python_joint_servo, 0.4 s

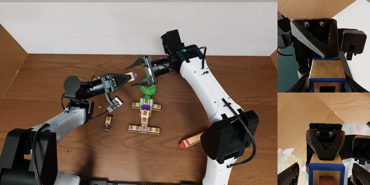R joints 21 119 117 -58 -69 83, 382 53 294, -15 94 -31, -74 -32 -59, 59. L joints -6 96 47 66 66 109, 379 64 290, 32 -94 11, 58 10 -81, 31. Camera 54 4 754, 49 3 -87, 3 -100 -2
right.servo_j([0.359, 2.083, 2.038, -1.017, -1.211, 1.443])
right.gripper.move(0.059)
left.servo_j([-0.099, 1.673, 0.829, 1.147, 1.153, 1.909])
left.gripper.move(0.031)

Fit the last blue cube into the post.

right.servo_j([0.360, 2.078, 2.020, -1.013, -1.210, 1.447])
right.gripper.move(0.019)
left.gripper.move(0.000)
